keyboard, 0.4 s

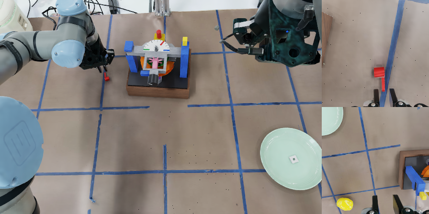R 180 411 329, 0 96 28, -100 -2 9, 24. L -265 760 525, 1 100 0, -98 1 -21, 17. Camera 802, -5 91 42, 100 5 0

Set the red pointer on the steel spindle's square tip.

L> d1 f7 s1 x1
